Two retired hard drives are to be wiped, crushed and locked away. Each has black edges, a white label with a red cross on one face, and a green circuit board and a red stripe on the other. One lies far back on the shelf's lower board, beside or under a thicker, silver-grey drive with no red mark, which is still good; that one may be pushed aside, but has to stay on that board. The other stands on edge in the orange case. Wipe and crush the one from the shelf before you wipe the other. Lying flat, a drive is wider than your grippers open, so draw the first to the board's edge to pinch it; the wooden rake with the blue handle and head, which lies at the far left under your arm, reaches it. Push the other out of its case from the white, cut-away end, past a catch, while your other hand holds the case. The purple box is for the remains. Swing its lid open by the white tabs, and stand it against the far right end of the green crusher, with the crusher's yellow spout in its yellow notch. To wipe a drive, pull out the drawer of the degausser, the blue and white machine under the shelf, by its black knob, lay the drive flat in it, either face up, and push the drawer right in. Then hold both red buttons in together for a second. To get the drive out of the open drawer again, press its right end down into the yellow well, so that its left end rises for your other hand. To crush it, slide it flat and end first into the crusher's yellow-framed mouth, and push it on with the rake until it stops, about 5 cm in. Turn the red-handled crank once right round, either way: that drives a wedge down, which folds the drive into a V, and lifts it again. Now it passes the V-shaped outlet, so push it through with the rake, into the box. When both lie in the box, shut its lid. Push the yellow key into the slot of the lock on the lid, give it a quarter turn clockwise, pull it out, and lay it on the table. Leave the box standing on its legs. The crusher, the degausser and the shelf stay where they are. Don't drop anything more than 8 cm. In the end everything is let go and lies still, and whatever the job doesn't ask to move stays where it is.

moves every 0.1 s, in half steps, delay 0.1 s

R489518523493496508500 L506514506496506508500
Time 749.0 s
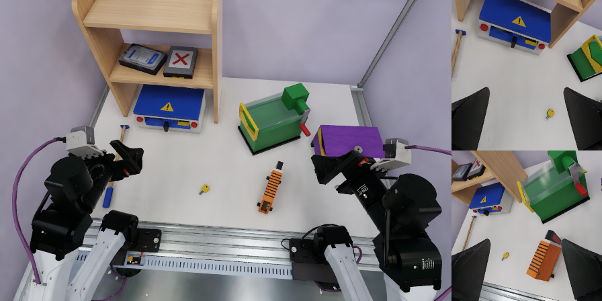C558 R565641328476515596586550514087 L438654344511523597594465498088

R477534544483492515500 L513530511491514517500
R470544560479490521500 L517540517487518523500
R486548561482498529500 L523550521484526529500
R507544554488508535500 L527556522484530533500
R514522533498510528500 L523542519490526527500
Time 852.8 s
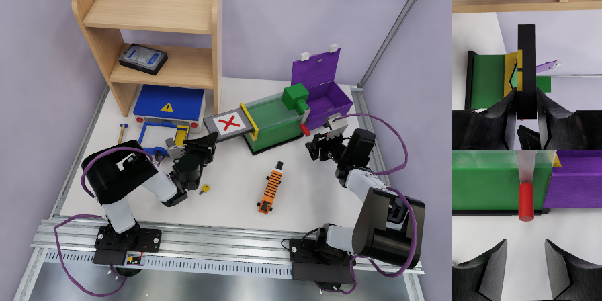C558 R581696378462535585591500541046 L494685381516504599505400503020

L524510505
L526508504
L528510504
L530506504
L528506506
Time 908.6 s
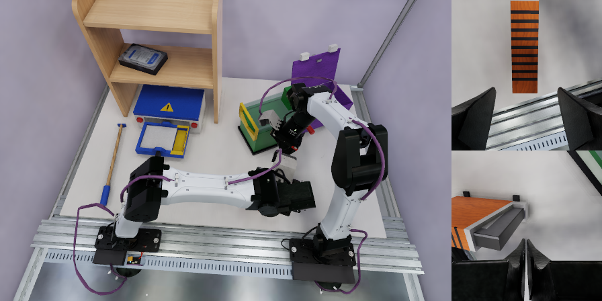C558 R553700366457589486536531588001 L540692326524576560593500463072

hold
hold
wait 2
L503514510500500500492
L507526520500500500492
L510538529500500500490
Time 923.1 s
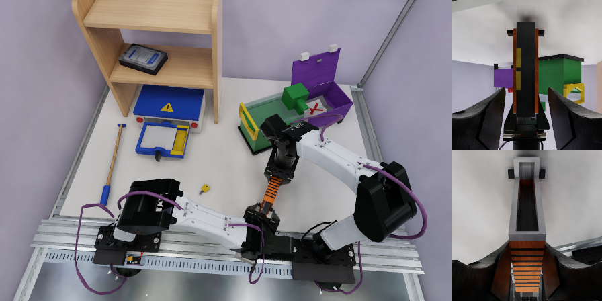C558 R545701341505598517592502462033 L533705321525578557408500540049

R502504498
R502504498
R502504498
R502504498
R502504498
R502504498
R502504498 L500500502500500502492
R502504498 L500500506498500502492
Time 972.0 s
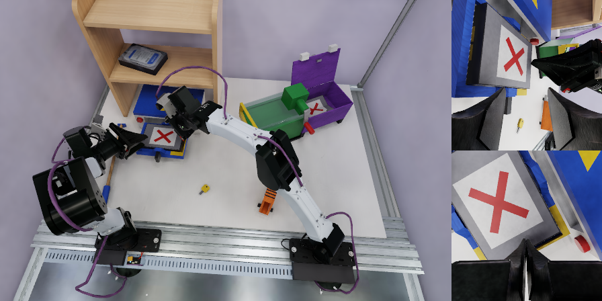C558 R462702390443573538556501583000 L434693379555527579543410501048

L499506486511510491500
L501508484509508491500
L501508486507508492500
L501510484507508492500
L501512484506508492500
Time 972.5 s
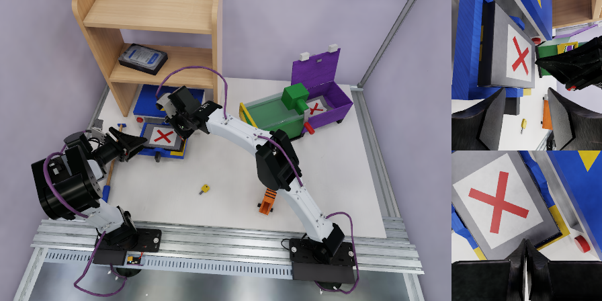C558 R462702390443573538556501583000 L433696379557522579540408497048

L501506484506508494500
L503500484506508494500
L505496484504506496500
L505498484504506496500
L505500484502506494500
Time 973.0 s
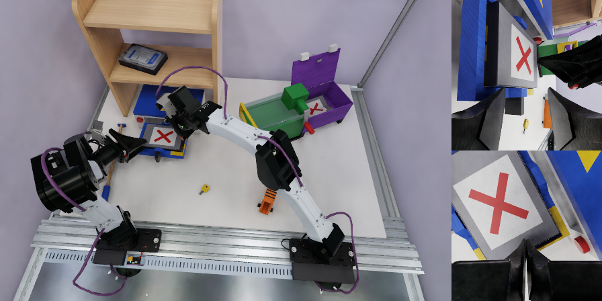C558 R462702390443573538556501583000 L432697379558520579539408495048

L505498484502506494500
L505500486500506496500
L505500490
L504500496
L502502496
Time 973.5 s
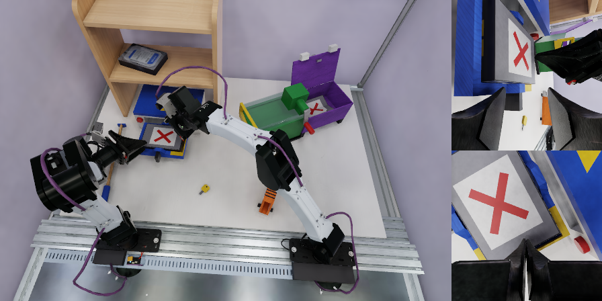C558 R462702390443573538556501583000 L433697377560518578536407493048

hold
hold
hold
hold
L498498502
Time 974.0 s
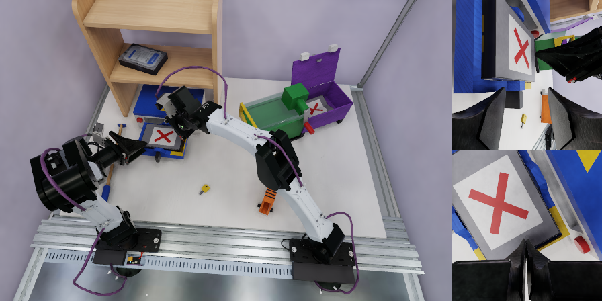C558 R462702390443573538556501583000 L433697376561519577536407494048

L498496504
L498496504
L498496504
L498496504
L498498504
L498498504
L498498504
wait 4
R500508496
R500516492498500498500
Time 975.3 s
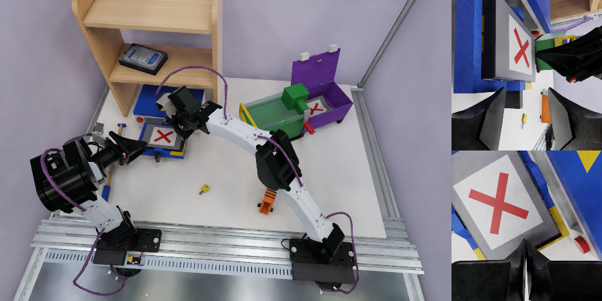C558 R462702390443573538556501583000 L433697377561519577536407494048

R503528488
R505536484
R511550475
R514562471496498494500
R514564469494498492500
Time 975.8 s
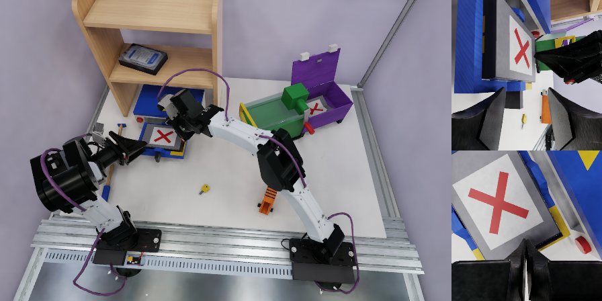C558 R462703390440569540556500583000 L433697377561519577536407494048

R516574467489498489500
R520582463487498487500
R522588459487498485500
R524588458485498483500
R523592456483498481500
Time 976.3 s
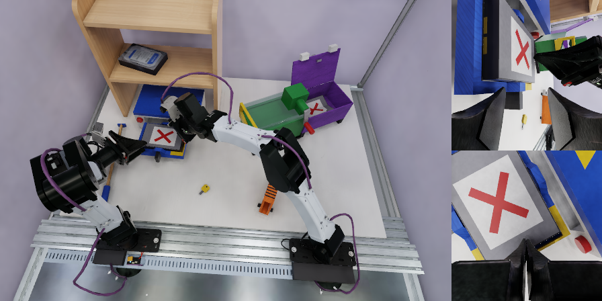C558 R462703390437565543556499583000 L433697377561519577536407494048

R525594454481498479500
R525596452481498479500
R527598450481498479500
R525592450481498479500
R523590451481498479500
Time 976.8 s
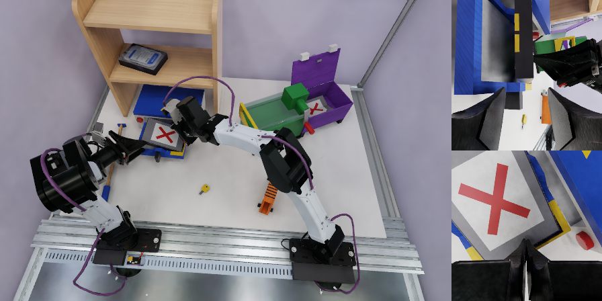C558 R464706389438564545557498582000 L433697377561519577537407494048

R521590453479496479500
R521590453479496479500
R521590453479496477500
R521590453479496477500
R521590453479496477500
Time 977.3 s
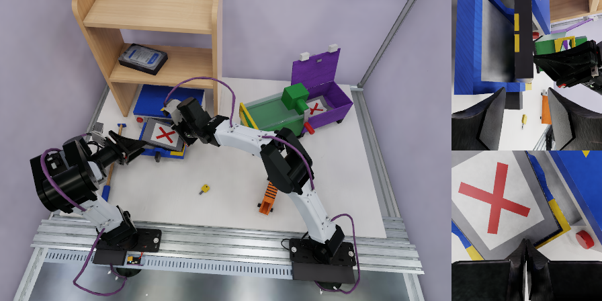C558 R464706389438564545557498582000 L433697377560519577537407494048

R521590453479496477500
R521590453479496477500
R521590453479496477500 L507502512496500500500
R521590453479496477500 L514504525492498500500
R521590453479496477500 L519506541492498500500
R521590453479496477500 L521510547492498498500
R521588453479496477500 L517516549492498498500
R521588453477496479500 L513518551494496498500
R521588453477496479500 L508512538496496498500
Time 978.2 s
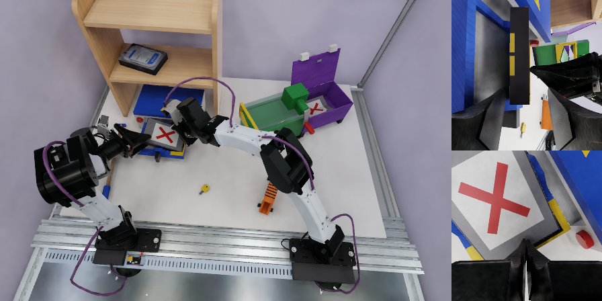C558 R464706389438564546557497582000 L436697384561521577538407495048

R521588453477496479500 L503510522
R521588455477496479500 L500510508496496498460
R521588453477496479500 L500510504496498498460
R521588453477496479500 L502510502496500498463
R521588453477496479500 L506506500496502496482
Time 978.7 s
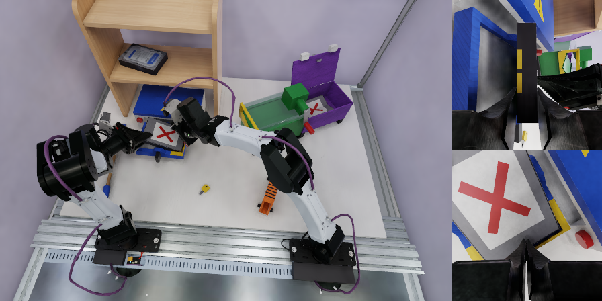C558 R464706389438563546558497582000 L436698388559521578539408496020

R521588453477496479500 L506506500496502496482
R519588453477496479500 L506506500496502496482
R523558451477496477500 L506504498
R527528446477496477500 L506504498
R531500444477496479500 L506504498
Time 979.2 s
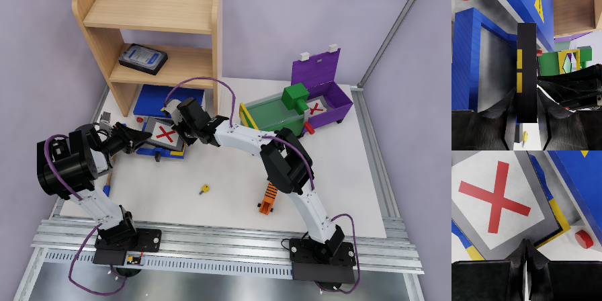C558 R464706389438564546558497582000 L436698388559521578539408496020

R527490448479496481500 L506504498
R531464452483496487500 L506502498
R537438458489496491500 L504502498
R540406464
R527400476
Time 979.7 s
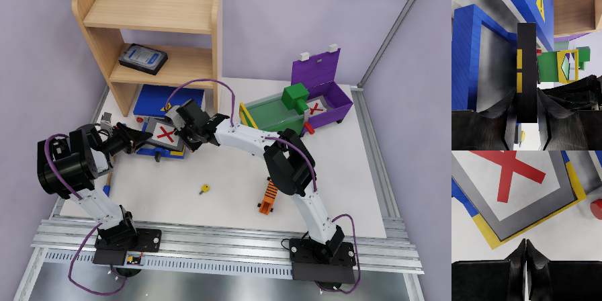C558 R471706381446575537557500583000 L436698388560522577537407498020

R534402474502498506500 L500488498
R544422471 L500476498
R560434462 L500464498
R550444471 L500462498
R557448479502502504500 L500452496506502502490
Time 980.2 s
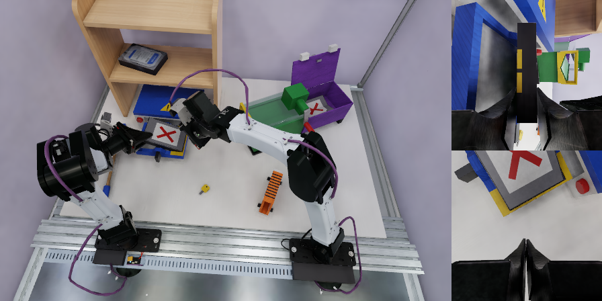C558 R478691374445574537556500583000 L436698388559524577536407501020

R569458486506506508500 L500442496508504498490
R587470487506510508500 L502434494510504495490
R568464502509510509500 L502438494512504495490
R561456514515510515500 L501434486509504487490
R559460516517510515500 L501430478509504477490
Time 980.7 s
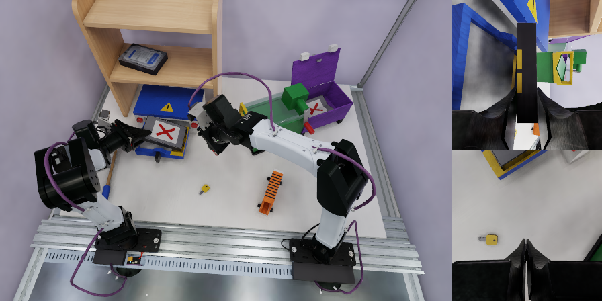C558 R492687367446575539559500581000 L436693388558525577536407503020

R579476509517512513500 L500422470508504469490
R563472514515512513500 L500430470510504473490
R561466518517512515500 L518430471511498477490
R561466518519510515500 L538430474511494481490
R577476513519512513500 L555424475513490483490
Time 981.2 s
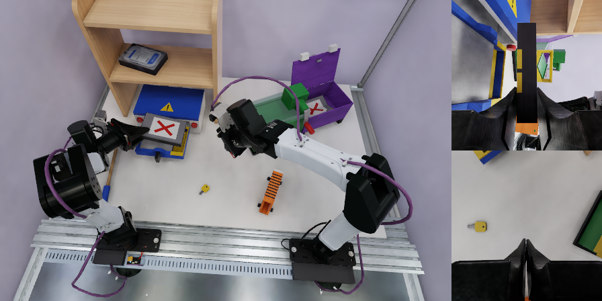C558 R506686365446571546565500576000 L437686385560518578522403505020

R563476514517510511500 L545432483513488487490
R561470516517508511514 L546438495513482491490
R561472516517508511506 L546444503512474493490
R579482513517510511505 L557444507512470493490
R565482512515508509500 L542450505512472495490
